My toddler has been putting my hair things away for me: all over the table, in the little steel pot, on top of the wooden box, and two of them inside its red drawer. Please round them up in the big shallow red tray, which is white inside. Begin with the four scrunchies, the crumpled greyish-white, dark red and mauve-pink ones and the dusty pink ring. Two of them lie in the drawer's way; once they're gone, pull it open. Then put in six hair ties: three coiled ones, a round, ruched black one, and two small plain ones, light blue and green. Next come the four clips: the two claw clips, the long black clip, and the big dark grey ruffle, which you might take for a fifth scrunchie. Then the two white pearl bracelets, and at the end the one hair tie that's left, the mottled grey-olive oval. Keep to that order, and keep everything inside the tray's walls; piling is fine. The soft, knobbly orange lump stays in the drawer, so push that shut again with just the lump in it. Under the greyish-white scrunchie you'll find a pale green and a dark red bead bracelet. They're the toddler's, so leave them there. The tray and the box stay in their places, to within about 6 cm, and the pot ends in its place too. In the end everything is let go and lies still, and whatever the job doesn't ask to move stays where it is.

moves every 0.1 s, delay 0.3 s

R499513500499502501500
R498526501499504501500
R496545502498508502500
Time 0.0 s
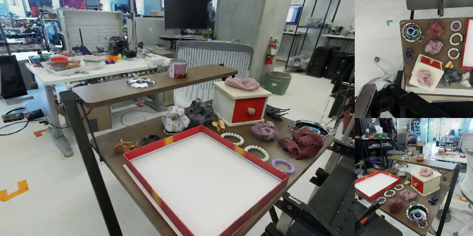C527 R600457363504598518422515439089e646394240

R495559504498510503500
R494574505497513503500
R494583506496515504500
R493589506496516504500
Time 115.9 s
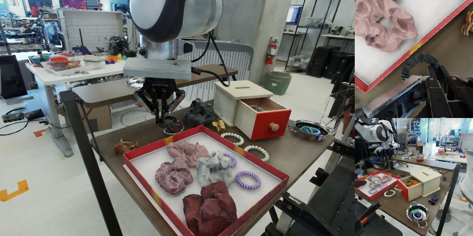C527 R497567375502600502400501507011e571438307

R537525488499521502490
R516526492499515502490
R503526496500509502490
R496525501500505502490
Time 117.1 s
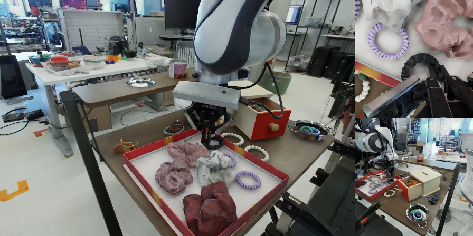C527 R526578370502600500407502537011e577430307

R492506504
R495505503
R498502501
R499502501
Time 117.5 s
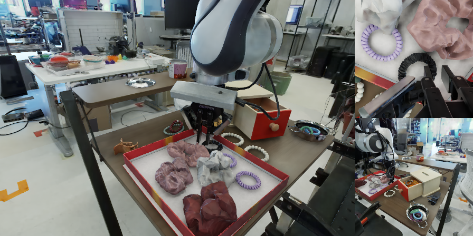C527 R523579371501600500408500538021e576431307

hold
R501502499
hold
hold
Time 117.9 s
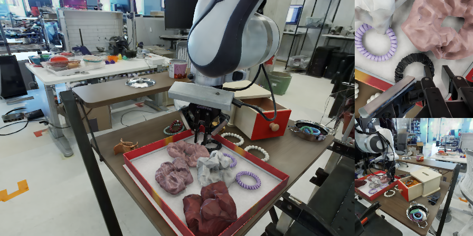C527 R522579371500600501408500538021e576432308

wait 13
R501488499
R502475499
R507456500499497500500
R513438501500495500500
R535425505500492500500
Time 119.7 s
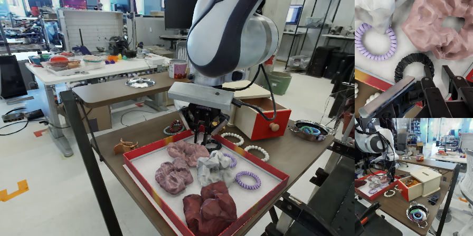C527 R522580371501600500407500538021e576431307

R557420506500491500500
R581430507499490500500
R597442506499490500500
R605456506499490499500
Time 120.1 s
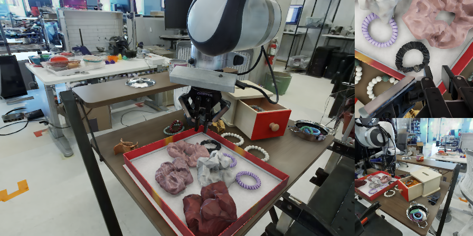C527 R523569374500600500406500533021e580426306

R607466504500491499500
R604472504501490499500
R601474504501490500500
R599475506502490500500
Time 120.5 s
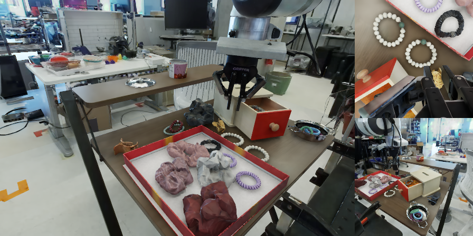C527 R547556381500600499403500524021e593413305

R598476507503490501500
R596483508503490501500
R595490507503489501500
R580507505503489501500
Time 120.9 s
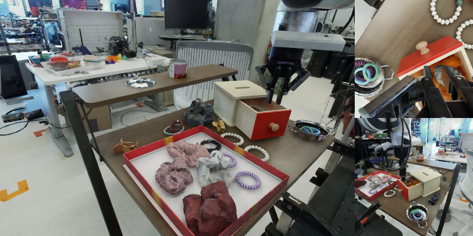C527 R576552386501600497401501516021e605408305

R565522503503489501500
R538533499503491501500
R517540497502493501500
R503529497502496501500
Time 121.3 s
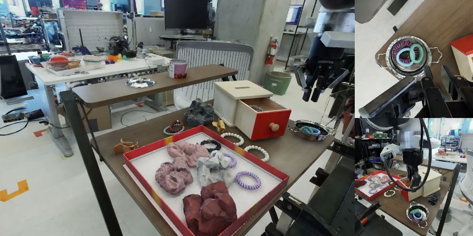C527 R604553390501600498400501506021e614406308

R498515499502498501500
R498501503503499501500
R500492505503499501500
R501490504503500501500
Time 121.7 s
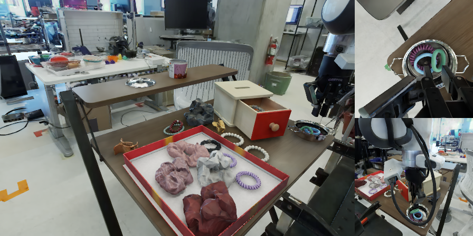C527 R611564389501600497400501499021e615411314

R501490503503500501500
R502491501
R501492498
R501493496
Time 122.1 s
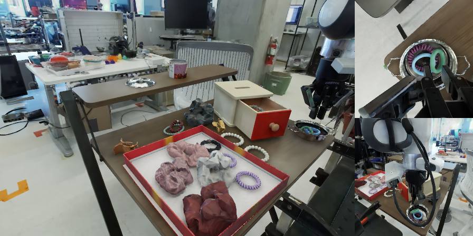C527 R610566390501600498400501499021e615412315

R501496494
R500498494
R500500496
R501501498
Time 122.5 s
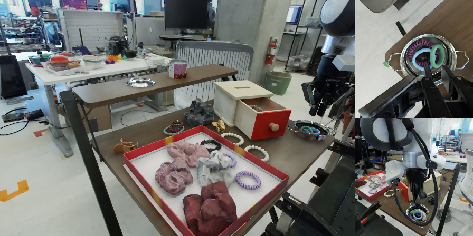C527 R611564391500600500400500499021e616411315

hold
hold
hold
hold
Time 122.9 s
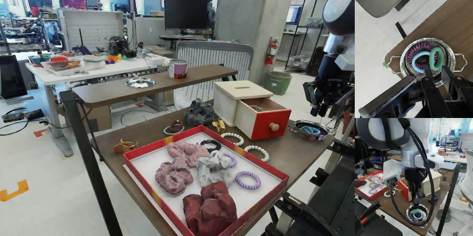C527 R611563389500600500400500499021e616410314

hold
hold
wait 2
R500506503500496500500
R500511504500491500500
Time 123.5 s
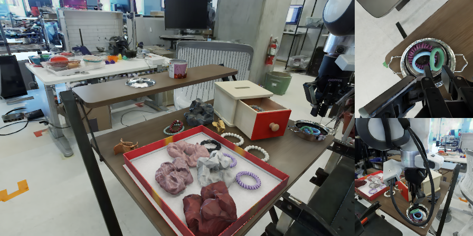C527 R611563389500600500400500498021e616410314

R499519505500488500500
R498526506500487500500
R498530506500491500500
R497531507500494500500
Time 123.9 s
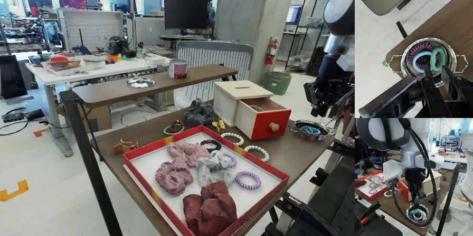C527 R611564389500600500400500494021e616411314

R497528507500497500500
R497525507
R497520507
R497517507
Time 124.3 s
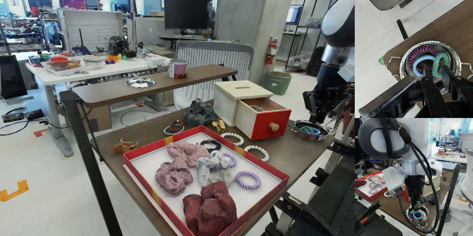C527 R611570389501600500401501485021e617414318

R497514507
R497513506
R497510506
R498509506
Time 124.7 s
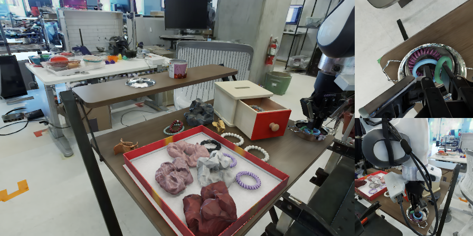C527 R611574389501600500401501484021e616417321

R498507506
R497506505
R497506505
R497506505
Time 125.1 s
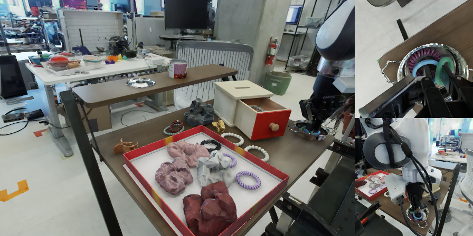C527 R611576389501600500401501484021e616419322

R498506504
R499505503
R499503502
hold
hold
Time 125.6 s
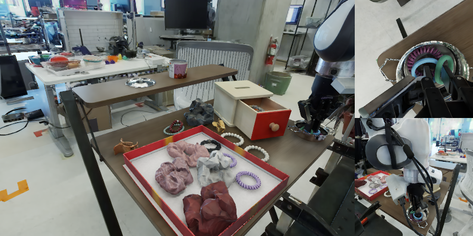C527 R611577390501600500401501484021e616419323

R499498499
R499498499
R500498498
R500498498
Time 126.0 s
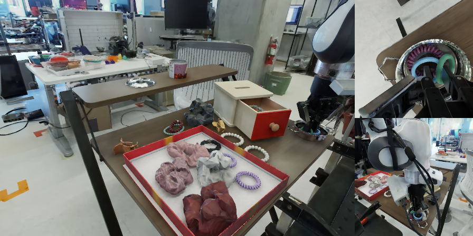C527 R611578391501600500401501484021e616420323

R500498498
R500498498
R500498498
R500498498
R500498498500500500479
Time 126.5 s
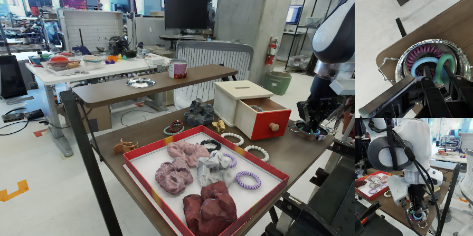C527 R611578391501600500401501484021e616420323

R500498498500500500479
R500498498500500500482
R500498498500500500491
R500498498500500500491
R500499498500500500491
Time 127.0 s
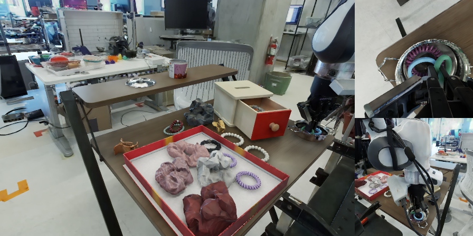C527 R611578391501600500401501484009e616420323

hold
hold
hold
hold
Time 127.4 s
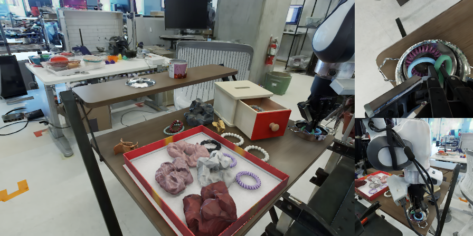C527 R611577391500600500401501484009e616420323

R501495501
R503489502
R504482502
R505476501
R505469499
R505463497
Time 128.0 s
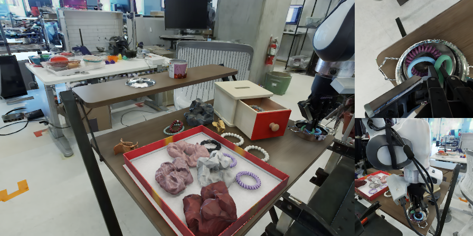C527 R611576391500600501401500484009e616419322

R505471496
R504480495497499499492
R504491494497499498492
R504498494497499498492
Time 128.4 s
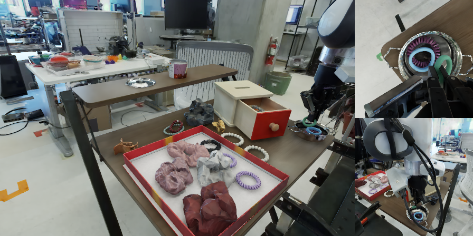C527 R611568393499600502401500485009e617415319

R505501495497499498492
R505501497497499498492
R504501499
R503500501
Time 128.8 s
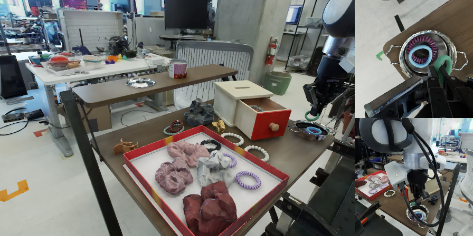C527 R611564392499600502401499485009e618412316

R501499503
R500499503
R499499503
R499500503
